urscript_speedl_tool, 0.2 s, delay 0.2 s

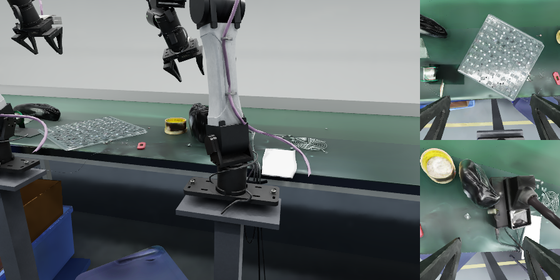R -58 103 932, 32 87 37, 95 -30 -11, 68. L -524 37 1013, 13 89 44, 97 -2 -26, 90. Camera 337, 0 32 95, 100 0 0

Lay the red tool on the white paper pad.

speedl(in_tool([-0.023, -0.100, 0.046, 0.15, -0.16, -0.07]), a=5) # right
rq_move(93) # right
speedl(in_tool([0.000, 0.000, 0.000, 0.00, 0.00, 0.00]), a=5) # left
rq_move(0) # left
